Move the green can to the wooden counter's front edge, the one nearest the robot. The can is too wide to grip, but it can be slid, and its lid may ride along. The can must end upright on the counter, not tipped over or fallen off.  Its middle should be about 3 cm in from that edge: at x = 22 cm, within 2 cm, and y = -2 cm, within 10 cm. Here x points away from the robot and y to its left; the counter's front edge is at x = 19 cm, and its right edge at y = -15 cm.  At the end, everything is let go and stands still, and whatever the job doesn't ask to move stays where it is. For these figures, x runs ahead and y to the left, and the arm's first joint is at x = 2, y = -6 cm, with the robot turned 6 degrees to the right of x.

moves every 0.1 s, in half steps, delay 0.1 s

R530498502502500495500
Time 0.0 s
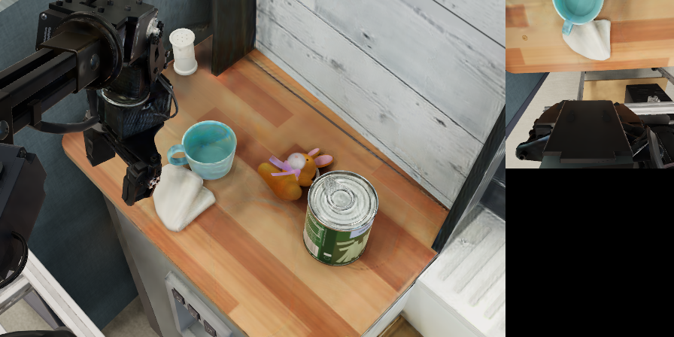C556 R473628336484597484434502575050

R571500503505502490500
R605498504510502486500
R634498507514506480500
R644500505514508480500
R640506502512506481500
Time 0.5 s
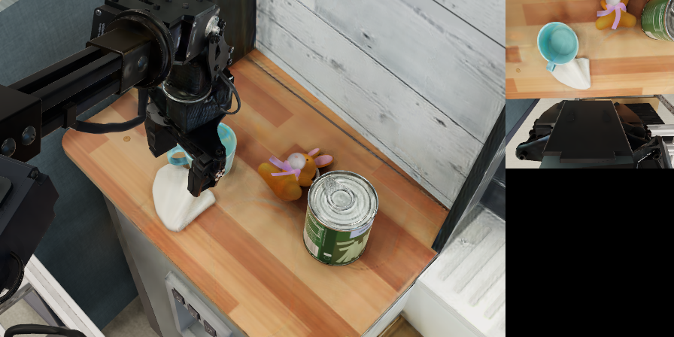C556 R491627338493599493434501575050

R640510502512506481500
R642512500511506482500
R634514496509506482500
R621516496507506485500
R593516493504504488500
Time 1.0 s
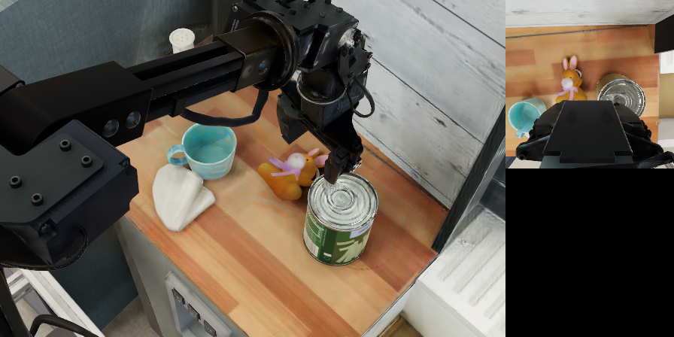C556 R522627342508599507436500577050

R571516490503502490500
R541512490
R521510488
R513508489
R513508489
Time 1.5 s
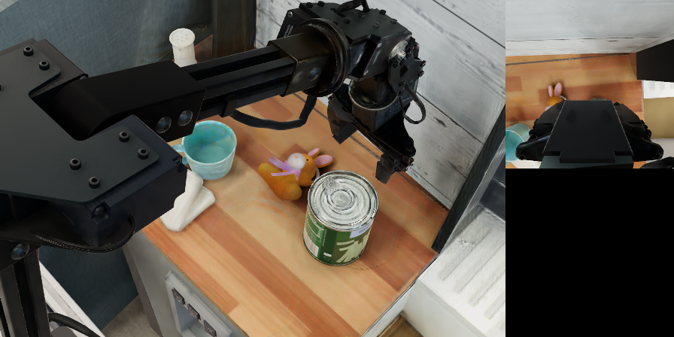C556 R531628343514599510437501578050

R513508489
R513508489
R510506492
R507502495
R503502497
hold
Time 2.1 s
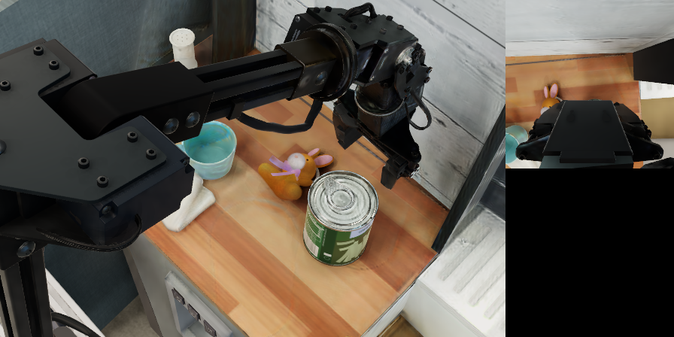C556 R533629342514599509437501578050

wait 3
R500516500
R500534500
R497544499
R497542497
R494542496
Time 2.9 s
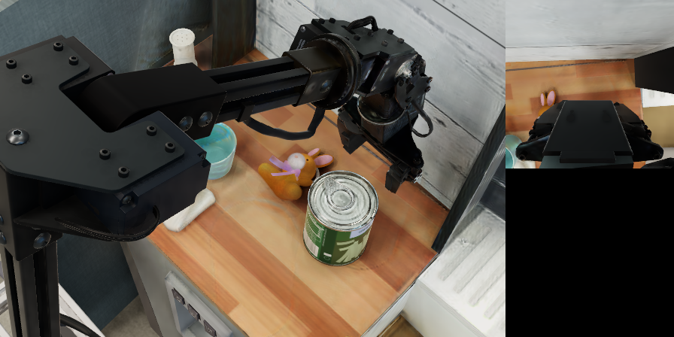C556 R534634343516598511437502578050

R494542496
R491534493
R488524489
R475510483497502503500
R464504476498504505500
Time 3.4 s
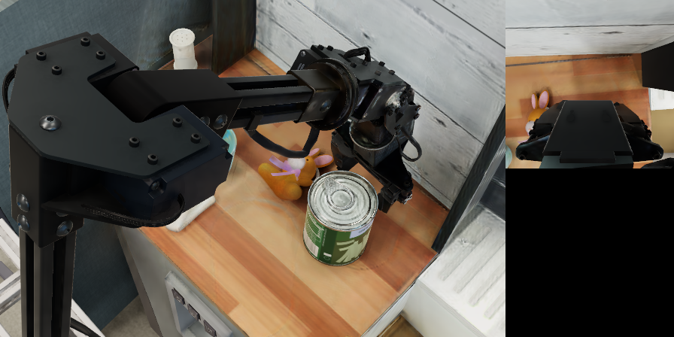C556 R533641342516598510437502578050

R447502468496504508500
R440494466498504505500
R437492465498504505500
R442494467
R451494475
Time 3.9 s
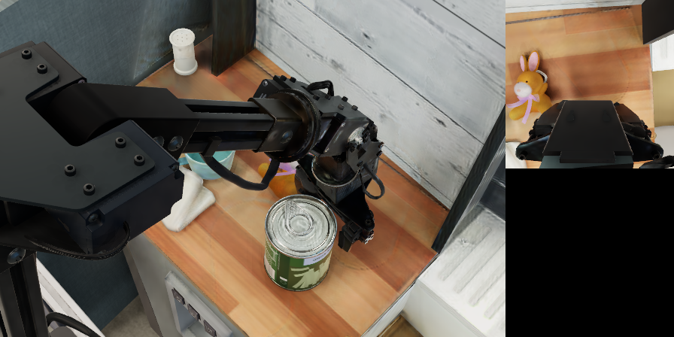C556 R522643332511599505440502580050

R468496486
R471498489498502501500
R471496491
R469496490
R476496491
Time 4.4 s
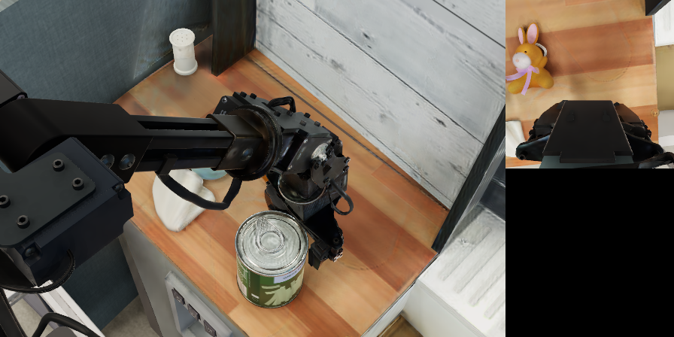C556 R516642328511599504440503580050

R478498493
R484498495
R484498495
R481498494
R478498493501502502500
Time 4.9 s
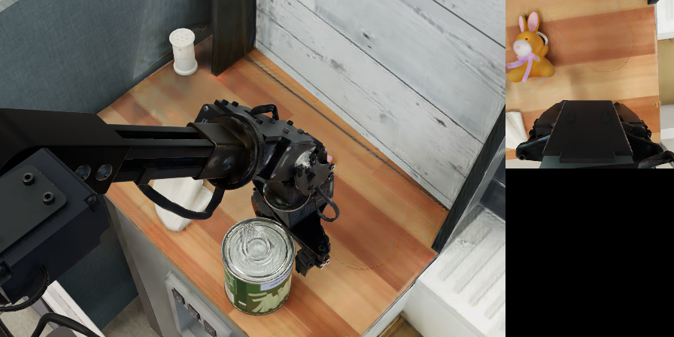C556 R513642326511599504440503580050

R482498496
R489498498
R491498499
R492498501
R492498501
R492498501
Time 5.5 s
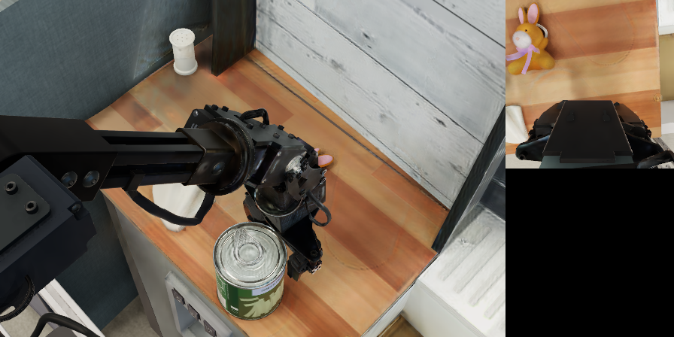C556 R511642325510599504440503580050

R494498500
R496498501
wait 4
R511496507
R522490516
R525472517
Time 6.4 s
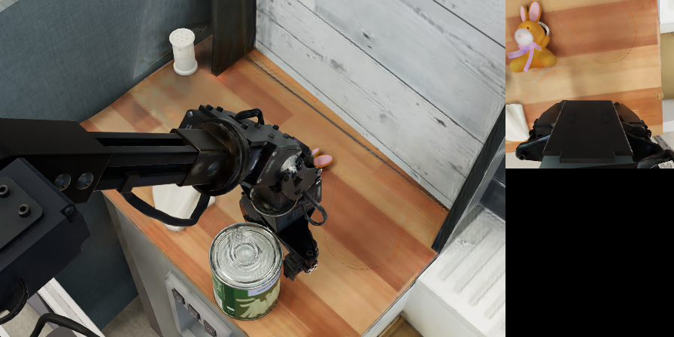C556 R511641326511599505441503580050

R527454516
R518442511
R516432509
R513454506
R510482503
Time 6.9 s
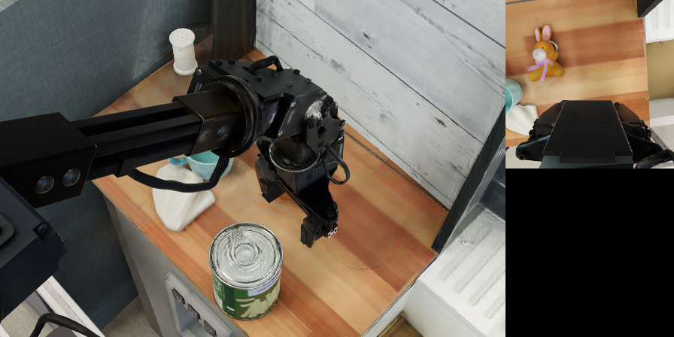C556 R514630328510599503441503581050

R504498499
R504498499
R504498499
hold
hold
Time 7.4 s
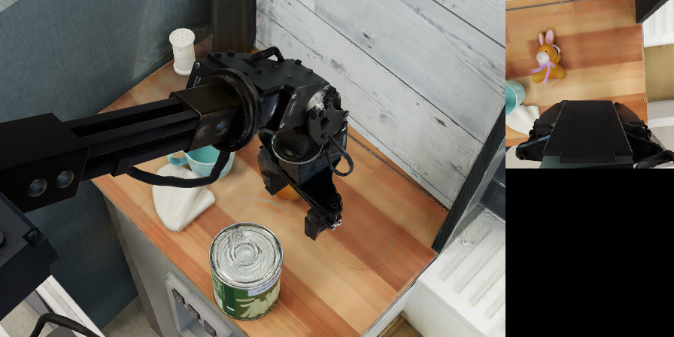C556 R515629329510599504440503580050

hold
hold
hold
hold
hold
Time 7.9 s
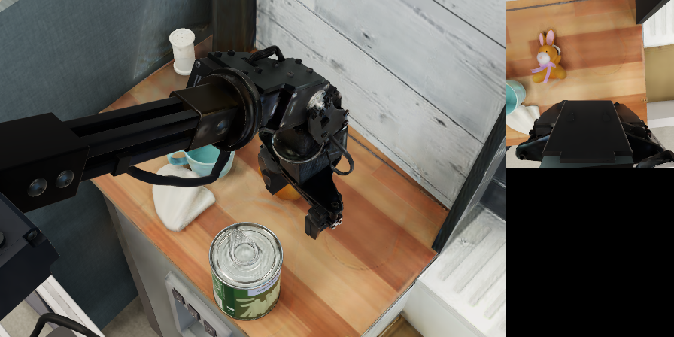C556 R515629329510599504440503580050

hold
hold
hold
hold
hold
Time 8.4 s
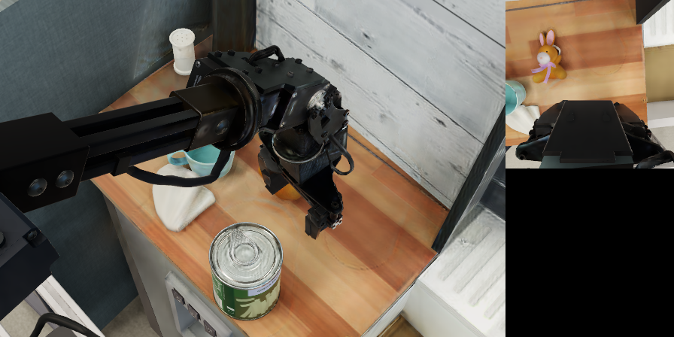C556 R515629329510599504440503580050

hold
hold
hold
hold
hold
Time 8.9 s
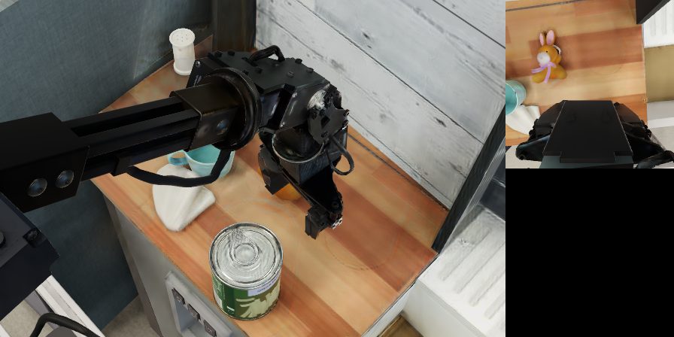C556 R515629329510599504440503580050

done
